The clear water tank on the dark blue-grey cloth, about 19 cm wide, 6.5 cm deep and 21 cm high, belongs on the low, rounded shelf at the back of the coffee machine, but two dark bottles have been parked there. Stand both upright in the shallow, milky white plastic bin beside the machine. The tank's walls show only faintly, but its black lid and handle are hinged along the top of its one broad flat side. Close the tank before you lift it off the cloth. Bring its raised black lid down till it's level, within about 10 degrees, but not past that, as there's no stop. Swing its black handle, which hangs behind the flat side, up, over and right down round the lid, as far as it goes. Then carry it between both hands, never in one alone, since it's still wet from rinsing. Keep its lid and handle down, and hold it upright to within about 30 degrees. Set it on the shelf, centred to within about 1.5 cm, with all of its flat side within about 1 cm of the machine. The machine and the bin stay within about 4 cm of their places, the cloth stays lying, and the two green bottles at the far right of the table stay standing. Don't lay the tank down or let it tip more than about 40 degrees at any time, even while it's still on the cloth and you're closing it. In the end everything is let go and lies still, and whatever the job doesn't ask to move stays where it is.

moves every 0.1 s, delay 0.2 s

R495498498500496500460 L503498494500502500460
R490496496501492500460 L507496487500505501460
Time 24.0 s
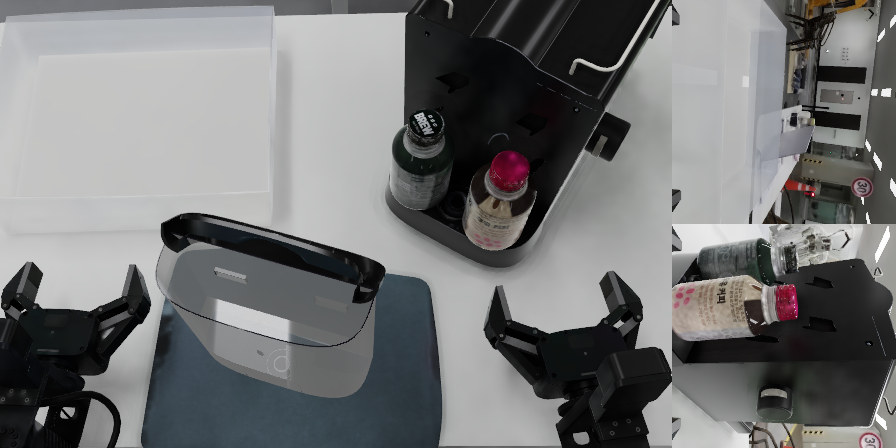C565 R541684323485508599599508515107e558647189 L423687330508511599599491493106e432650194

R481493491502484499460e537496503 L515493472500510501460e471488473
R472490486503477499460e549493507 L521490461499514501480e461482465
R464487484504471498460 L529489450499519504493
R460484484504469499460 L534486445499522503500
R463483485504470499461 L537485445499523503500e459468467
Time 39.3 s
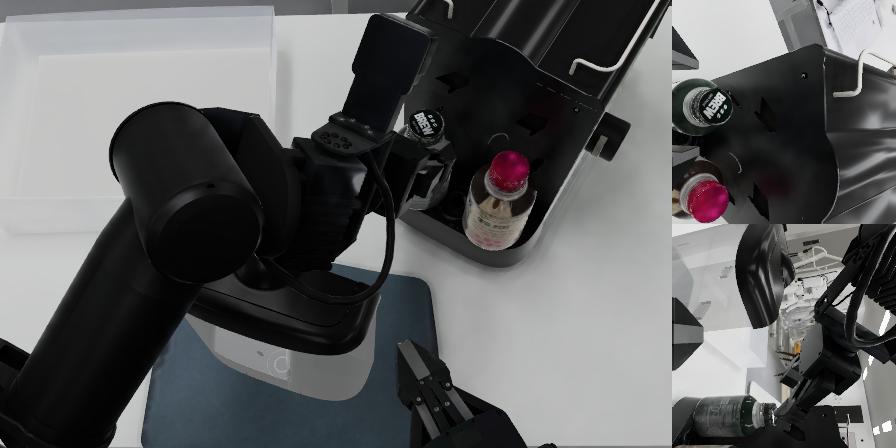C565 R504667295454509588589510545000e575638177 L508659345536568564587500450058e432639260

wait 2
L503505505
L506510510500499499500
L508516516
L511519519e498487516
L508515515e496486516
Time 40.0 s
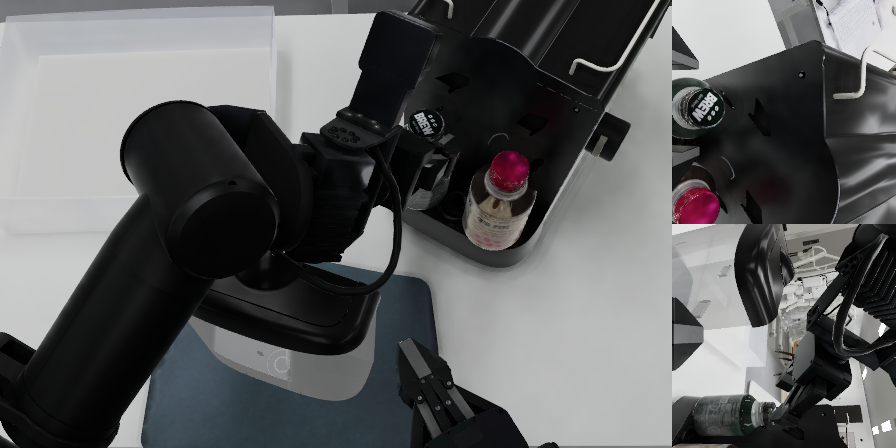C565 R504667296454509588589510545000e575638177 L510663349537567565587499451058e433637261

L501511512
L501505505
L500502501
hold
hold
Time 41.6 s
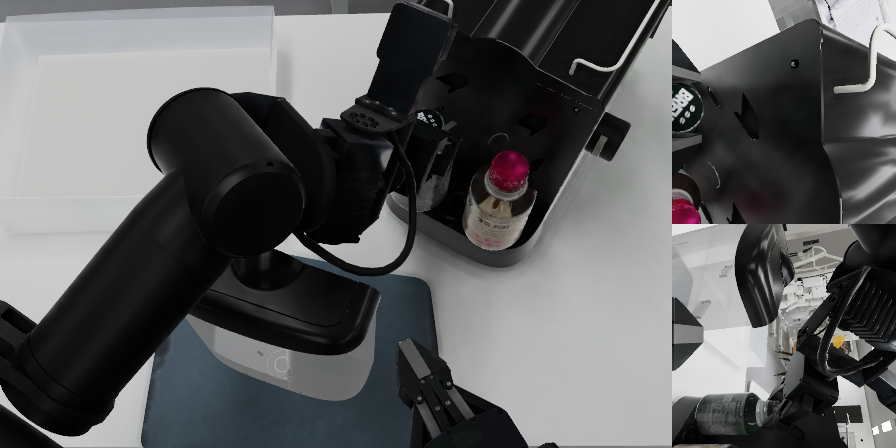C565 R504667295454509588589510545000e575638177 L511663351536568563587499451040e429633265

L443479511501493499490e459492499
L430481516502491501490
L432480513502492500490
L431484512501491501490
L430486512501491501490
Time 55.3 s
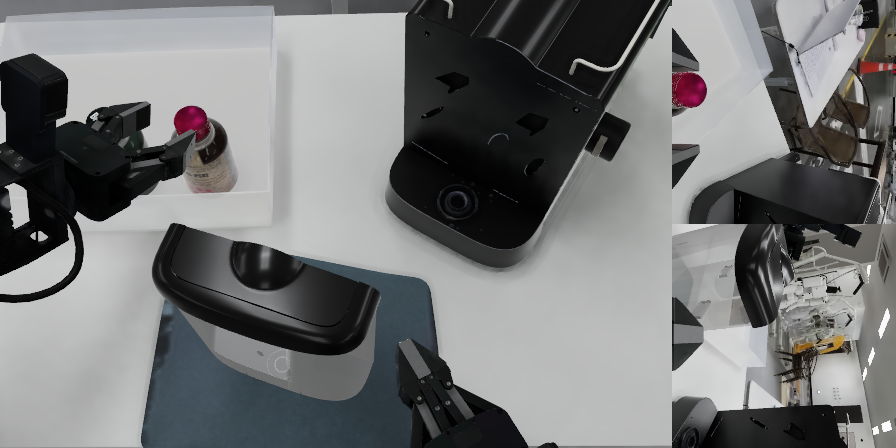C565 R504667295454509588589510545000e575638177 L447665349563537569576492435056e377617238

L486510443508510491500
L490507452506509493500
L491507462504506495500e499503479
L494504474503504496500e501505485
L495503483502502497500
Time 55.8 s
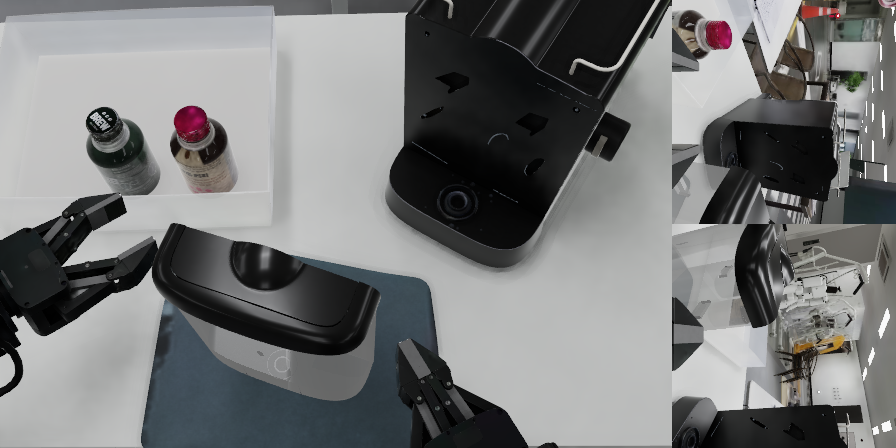C565 R504667295454509588589510545000e575638177 L442666323580514559560493420056e372615224

L497502493
L498502498
hold
hold
hold
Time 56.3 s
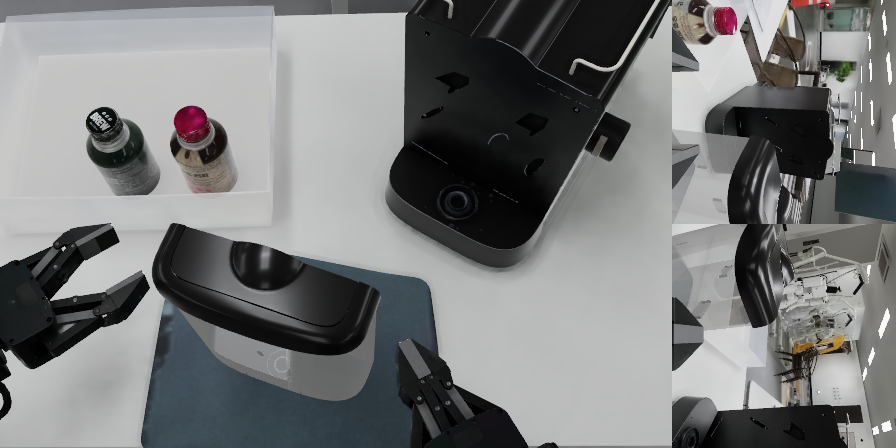C565 R504667295454509588589510545000e575638177 L441667319581511558559492419056e372616221

L500500500500500500460
L500500500500500500460
L500500500500500500460
L500500500500500500476
L500500500500500500490
hold
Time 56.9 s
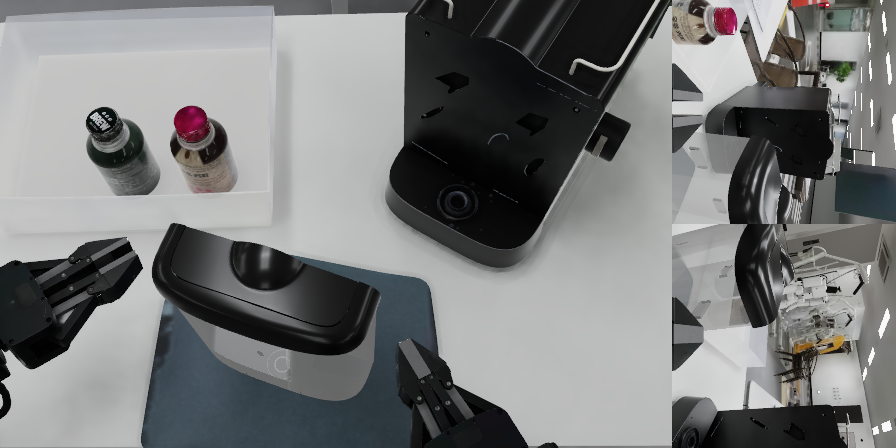C565 R504667295454509588589510545000e575638177 L441667319581511558559492419000e373616221

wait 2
R497500504 L506500499
R494500507 L512499498
R489499511 L519499497500501500500
R487499512 L522500496
R488498509 L518499497
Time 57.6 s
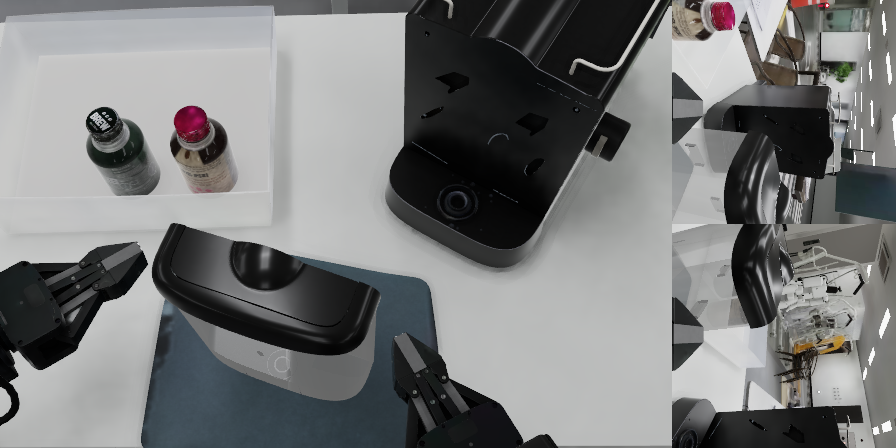C565 R502667298454509588589510545000e574639179 L445667318581511558558493419000e373617221

R490499506e501505510 L513498497
R492500503e505503510 L510499497500501500500
R493500501 L509499496
R494500499 L507499496500502499500
R494499498499498500500 L508499494500503499500
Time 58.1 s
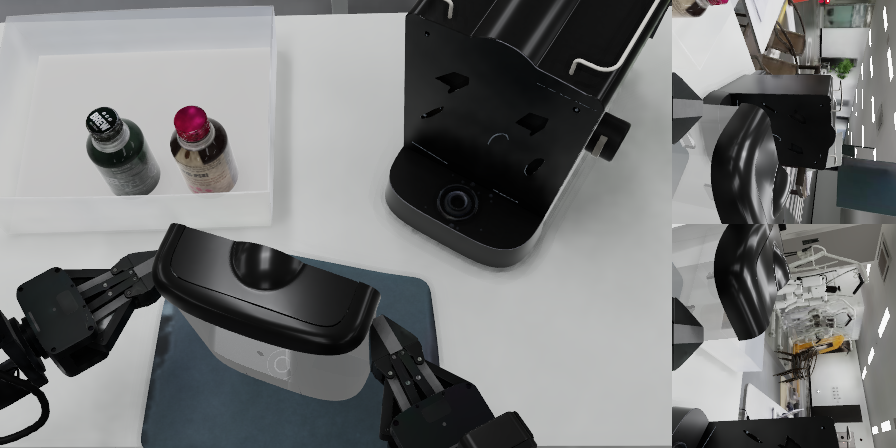C565 R498666301454509589589510545000e572642183 L451667317581511557558493419000e374618221

R493499498 L510499493500503499500
R492498497500497501500 L513498491500504499500
R491498497500497501500e505501506 L515498489500505498500
R490497496500497501500e505501506 L516498488500505498500
R489496496501497501500 L516496488500505498500
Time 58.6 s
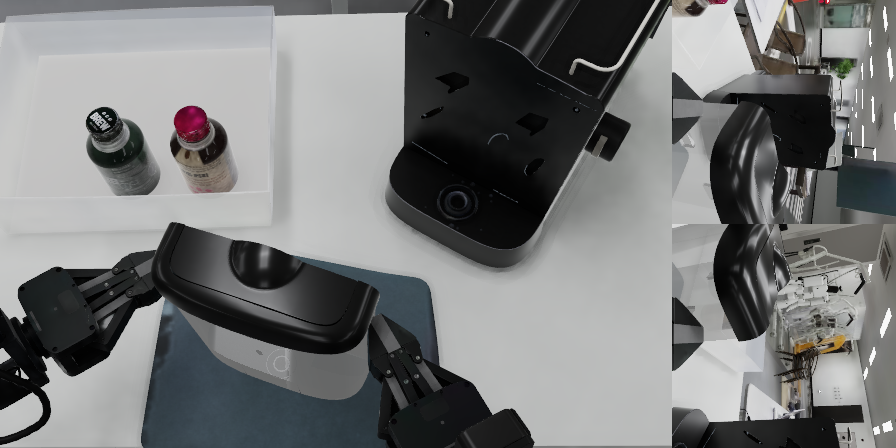C565 R498666301454509588589510545000e573642183 L451667317582511557558493419000e374618221

R489494496500497502500 L516495488500505498500
R489489496501497502500 L516490488500505498500
R489484496501497502500 L516485489500505498500
R489480497502497502500 L517482489501505497500
R489479497502498503500 L517482489502505497500
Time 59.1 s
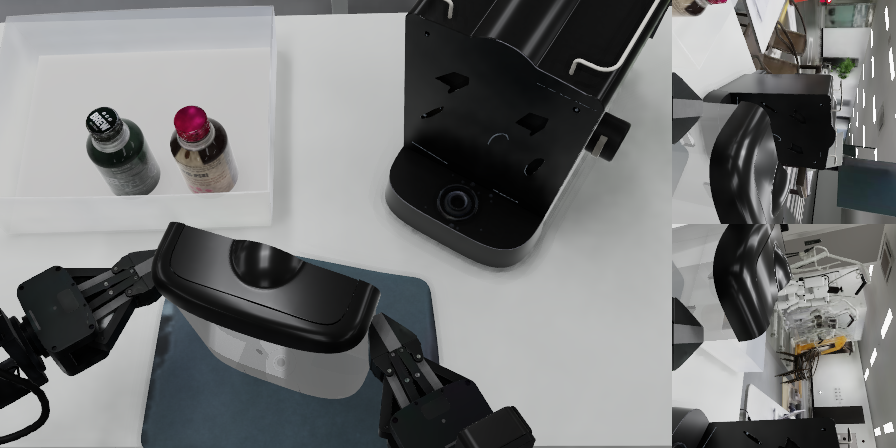C565 R498665301454510588589510545000e575642184 L451665317581512557558492419000e373617221

R490485496501498502500 L517487488501505497500
R490490496501497502500 L517491487501505498500
R490493496501497502500 L517494487501505498500
R490493496501497502500 L517494487501506498500
R490493496501497502500 L517494487501506498500
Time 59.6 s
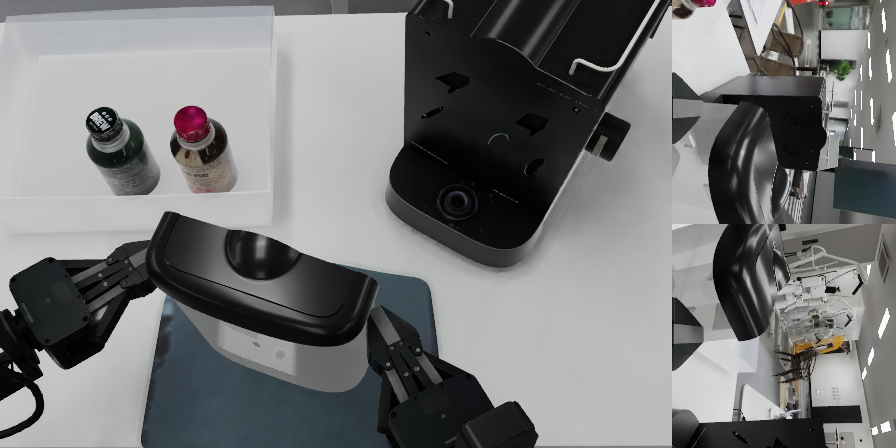C565 R498662301454509588589510545000e575641184 L451662318581511558558493419000e372615221

R490493496501497502500 L517494487500506498500
R490493496501497502500 L517494487500506498500
R490493496501497502500 L517493487501506497500
R490492496501497502500 L517493487501506497500
R490492496501497502500 L517494487501506497500
R490492496501497502500 L517494488501505497500
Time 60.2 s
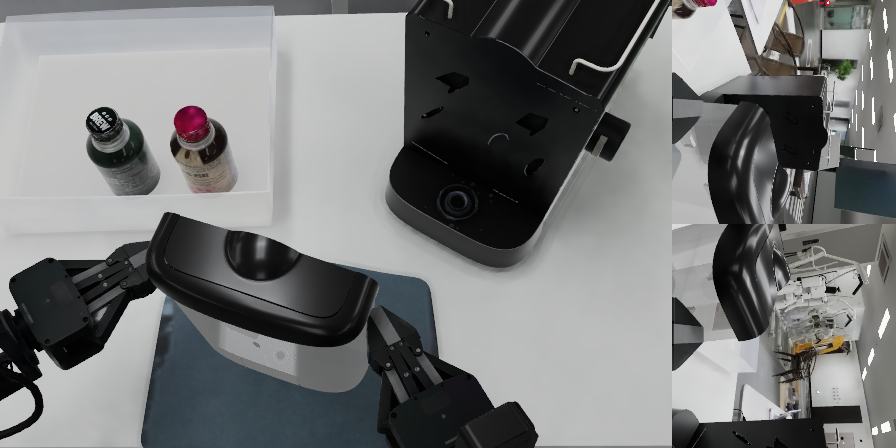C565 R498662301454509588589510545000e575641184 L451662317581511557558493419000e372615221

R490493496501497502500 L517494488501505497500
R490493496501497502500 L517494488501505498500
R490493496501497502500 L517495487500505498500
R490493496501497502500 L517495487500506498500
R490493496501497502500 L517494487501506497500
R490493496501497502500 L517494487501506497500
R490493496501497502500 L517494488501505498500
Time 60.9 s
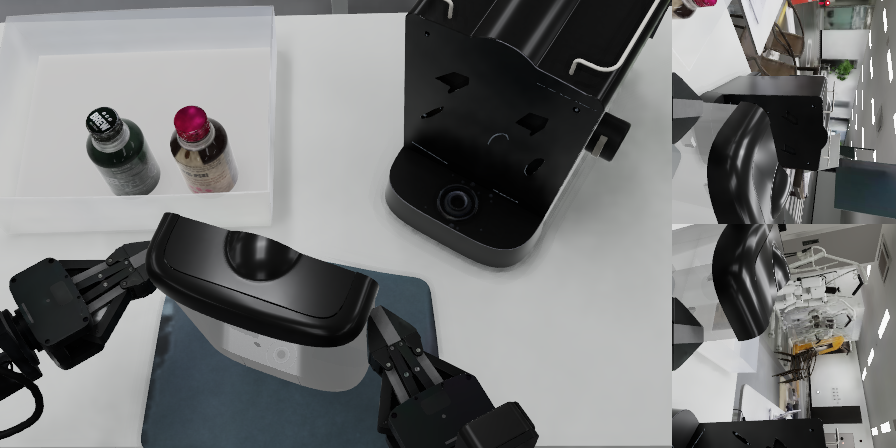C565 R498662301454509588589509545000e575641184 L451662317581511557558493419000e372615221

R490493496501497502500 L517495488501505498500
R490493496501497502500 L517494487500506498500
R494488498501498502500 L520489491500506497500
R498483501 L523483494501506497500
R505475505501500502500 L530474501502508497500
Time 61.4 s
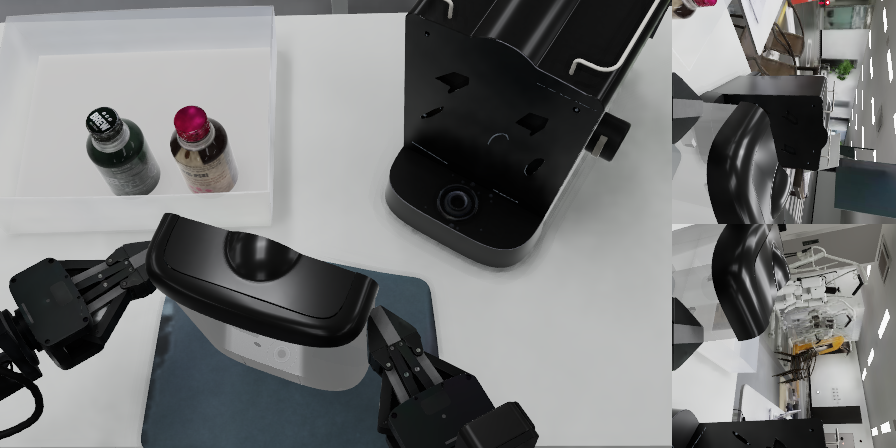C565 R498661301454509588589509545000e576641184 L451662318581512557558492419000e372615222

R509470508501501502500 L534469506501508497500
R512471512501501503500 L538468510502508497500
R514475514501501503500 L541473510502509497500
R508481510 L535480504501508497500
R508485511502500501500 L536485505501508497500
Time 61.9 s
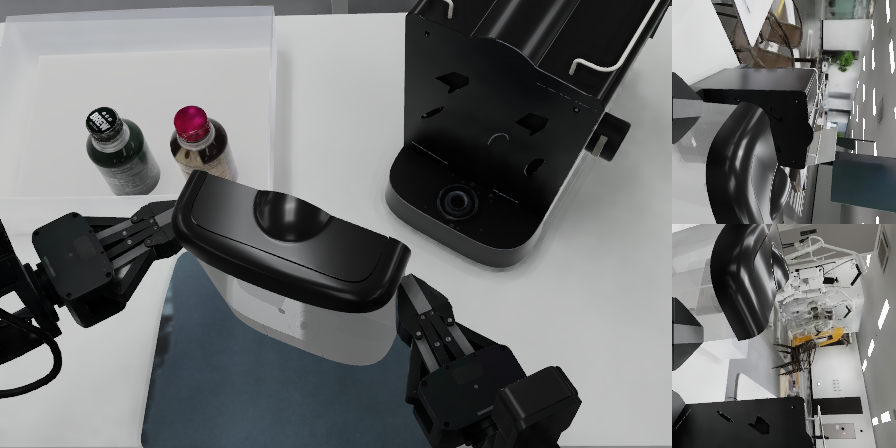C565 R507653307458510590591511541000e578641185 L461653326584512553554492416000e374617227

R513490514502501501500 L542490508501508497500
R513489514 L541490507501508497500
R512491514501500502500 L541491506501509497500
R514492515501501502500 L543492508501509497500
R513492514 L542492507500509497500
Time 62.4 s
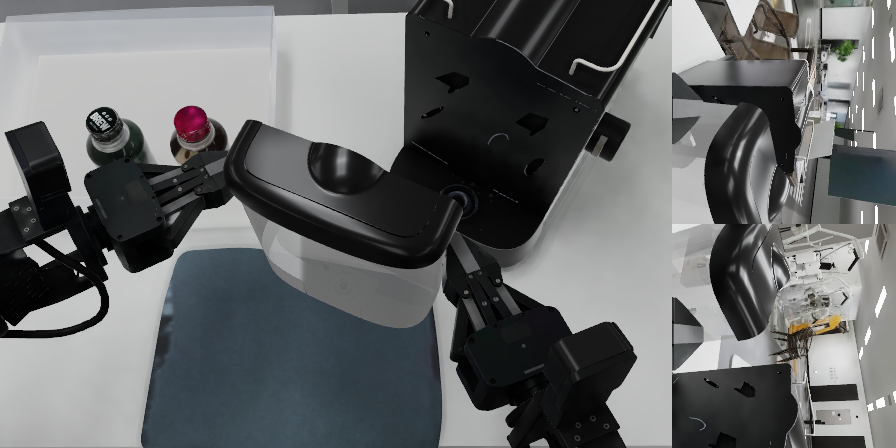C565 R516651314463510592593510536000e580641187 L471651335586511549550493414000e382624236

R513492515502500502500 L543492507500509497500
R514493516502500502500 L545493509501509497500e531515524
R512492515502500501500 L544493506501509497500
R512491515502500501500 L544491506500508497500
R513492516501500502500 L546491508500509497500
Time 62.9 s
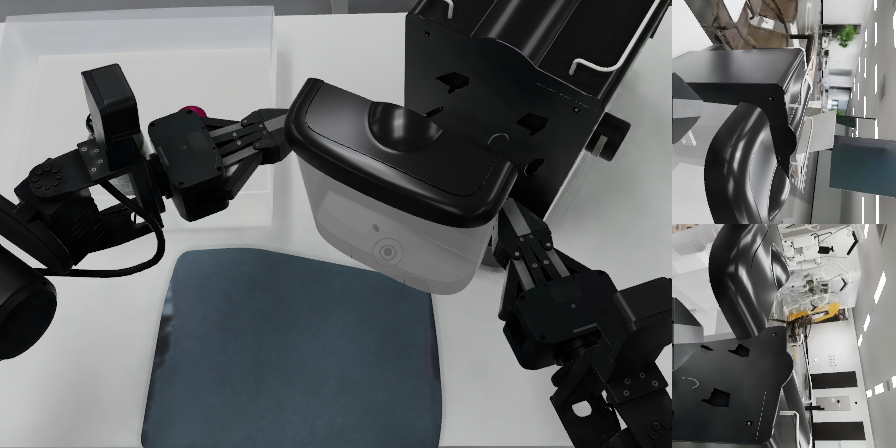C565 R528651323468509594594510531000e581642191 L484651346589511544545493411000e393630248

R512492516501500502500 L545492505501509497500
R510492515502500501500 L544492505501509497500
R509493514502500501500 L543492503501509498500
R506492512 L541491501501509498500
R500491508 L534491495501508498500
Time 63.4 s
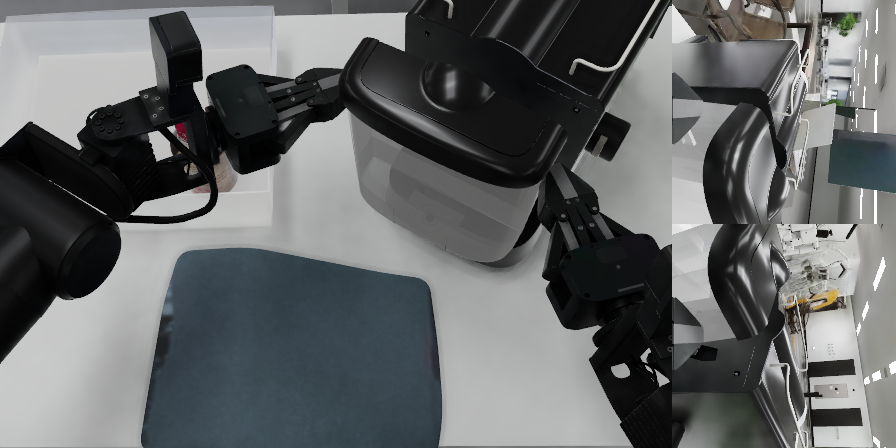C565 R539651331473509596596510526000e582643195 L496651356591511540541492409000e406631258

R497495506501498502500 L531496493501507498500
R495499506e494504505 L529499492500507497500
R495499506502498502500 L529500491500507497500
R494497505502498502500 L527497490501507498500
R491497503501497501500 L525497488501507498500
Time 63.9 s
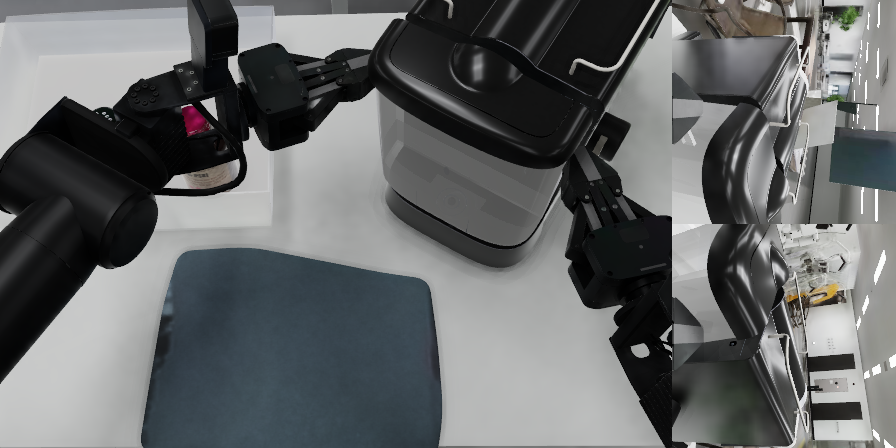C565 R543652335475509596596510525000e582643197 L501653361592511538539492408000e413631263

R489498501501497501500 L523498487501507498500
R489500501501497502500 L523500486500506498500
R488500501501497502500 L523500486500506499500
R487498501501497502500 L522499486500506499500
R486498499501497501500 L522498485501506499500
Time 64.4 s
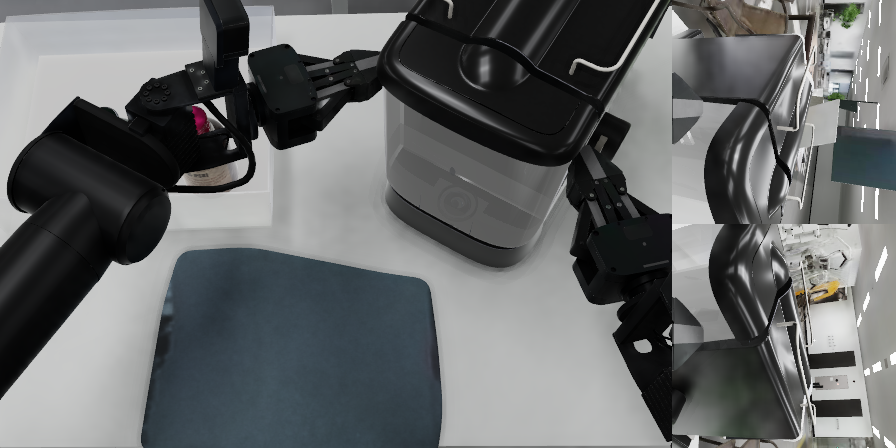C565 R545654336475509596597510524000e581644198 L503655362592511537538492408000e416631265

R485498498500496501500 L521498484501506498500
R485498498500496502500 L521498484500506498500
R485498498500496502500 L521498483500506499500
R486498498500496502500 L522498483500506499500
R485498498500496502500 L521498483500507499500
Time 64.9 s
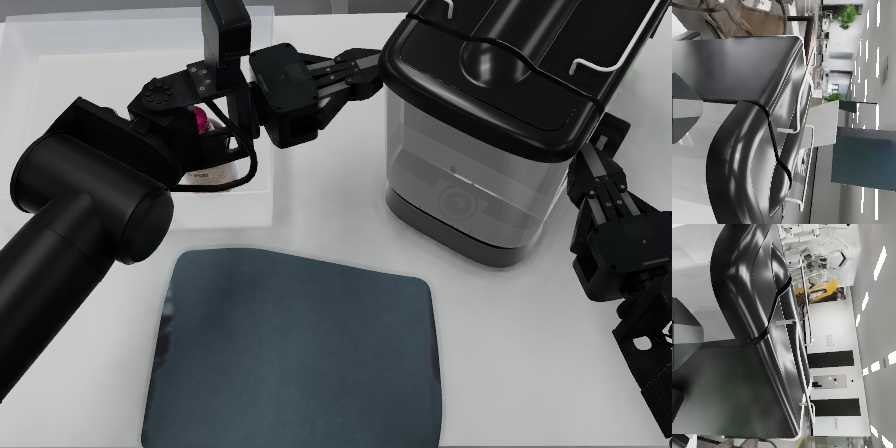C565 R545654337476509597597510523000e581644199 L503655363592511538539492408000e417631265

R485498498500496502500 L521498483500507498500
R485498498500496502500 L521498483500507498500
R485498497500496502500 L521498483500506499500
R485498497500496502500 L521498483500506499500
R485498498500496502500 L521498483500506499500
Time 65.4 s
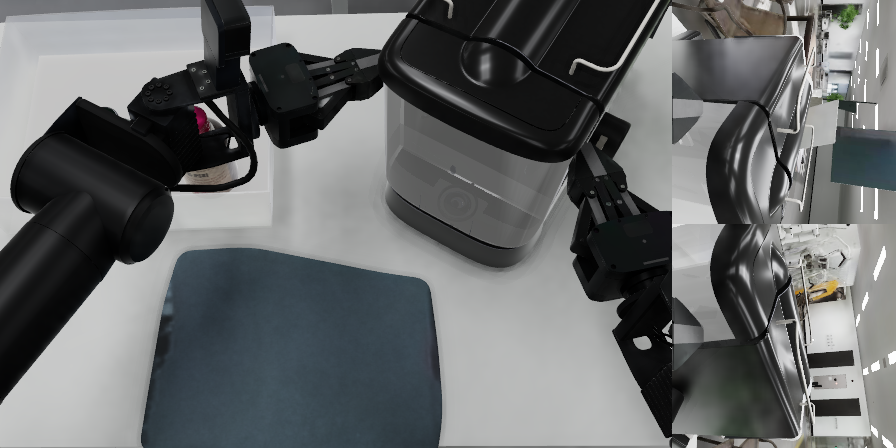C565 R545654337476509597597510524000e581644199 L503655363592511538539492408000e417631265

R485498498500496502500 L521498483500507499500
R485498497500496502500 L521498483500507499500
R488498497500497501500 L517498485500506499500
R490499497 L514499488500505499500
R493500497500498501500 L509499492500503500500
R496501497500499501500 L504500496
R499501497 L501500498500501500500
R501502498499500500500 L498501501500499501500
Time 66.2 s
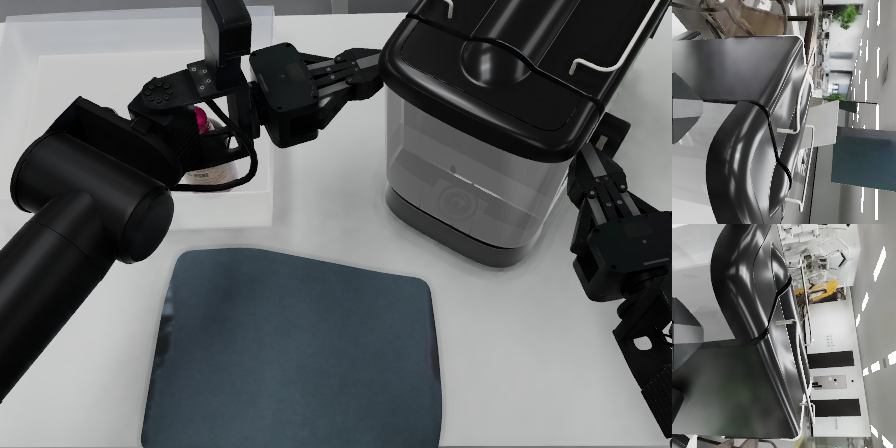C565 R545654336475509597597510524000e581644198 L503655362592511537538492408000e416631265

R505501493 L492500502
R508499489 L486500503
R508497477 L475496498
R506495467 L467493493
R500496465 L468494487
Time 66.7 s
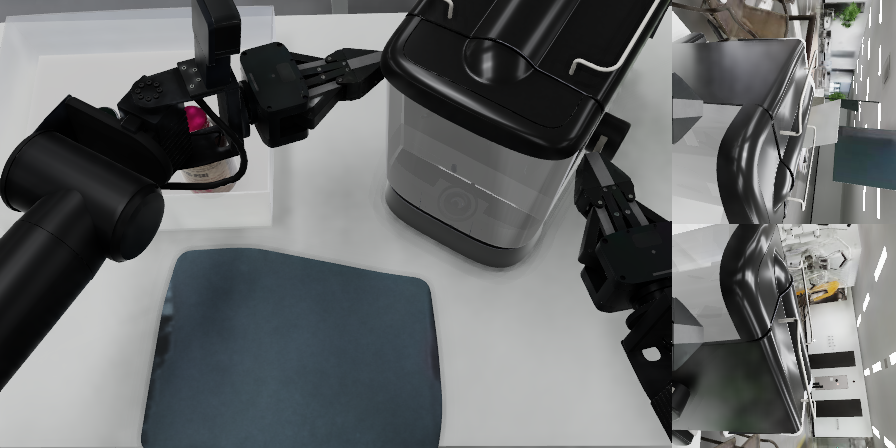C565 R547653332475509596597510524000e582642194 L498654362592511537538492408000e413630264

R495496468 L474494482
R495497476 L481496485
R497499483 L486498490
R499499492 L494500495
R500500497 L497500499
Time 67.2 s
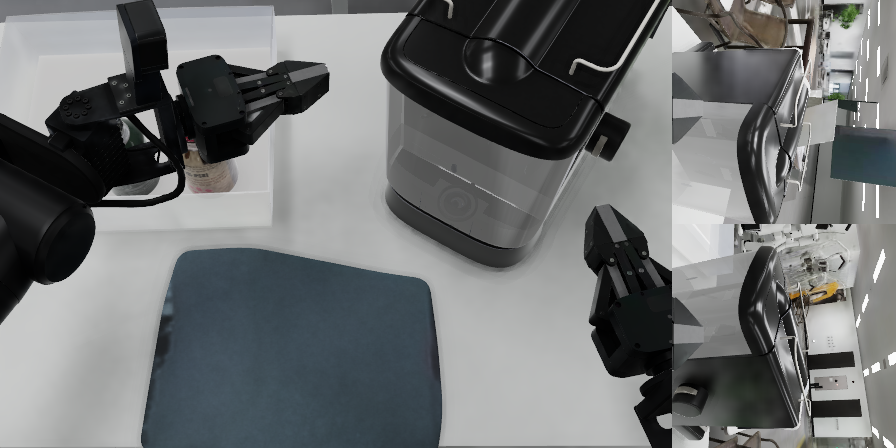C565 R546651318475510596597510524000e584637182 L486651356592512537538493408000e402629258

hold
hold
hold
hold
hold
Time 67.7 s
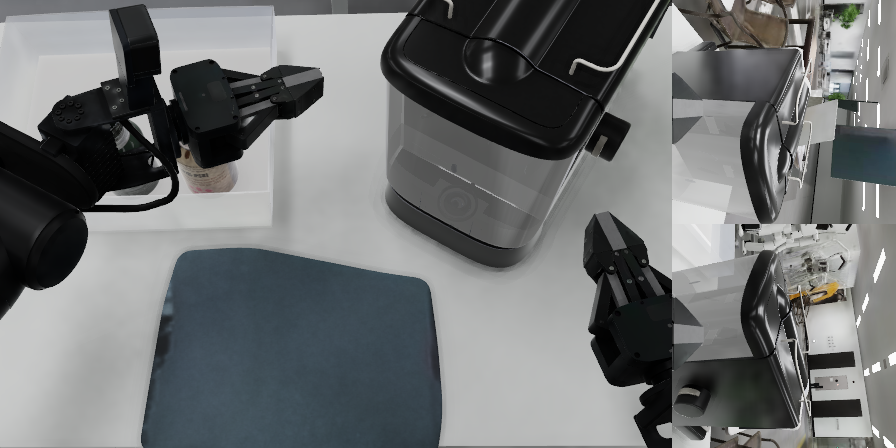C565 R545651318475510596597510524000e584636181 L486651355592512537538493408000e401629257

hold
hold
hold
hold
hold
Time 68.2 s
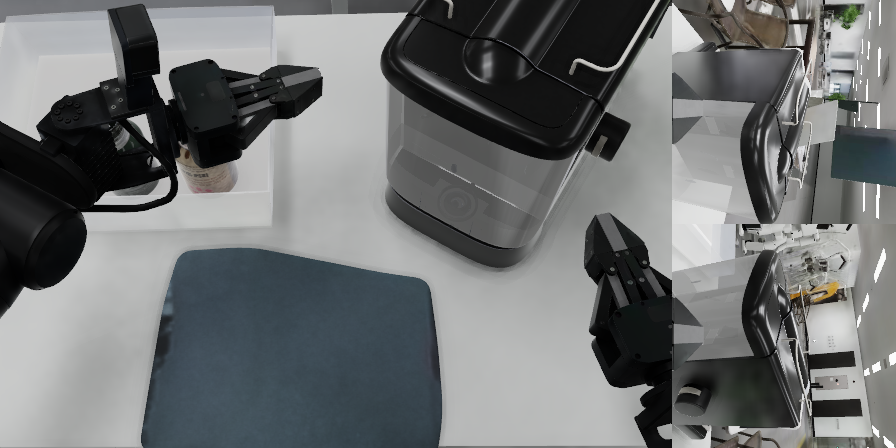C565 R546651318475510596597510524000e584636181 L486651355592512537538493408000e401629257

hold
hold
hold
hold
hold
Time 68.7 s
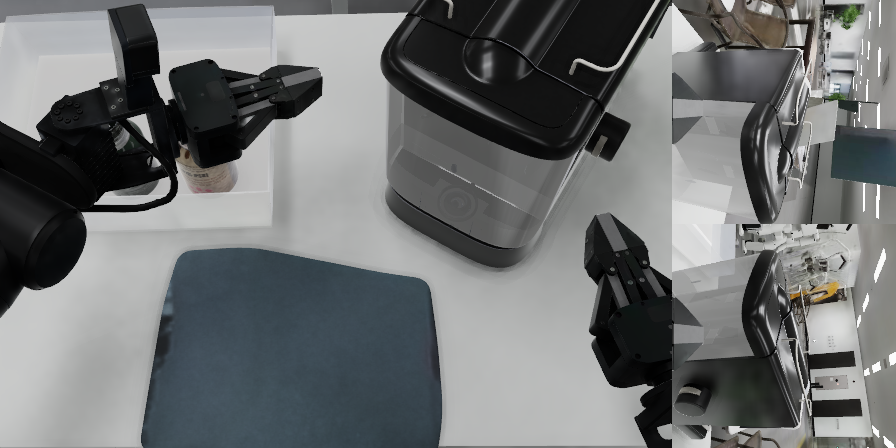C565 R546651318475510596597510524000e584636181 L486651355592512537538493408000e401629257

done
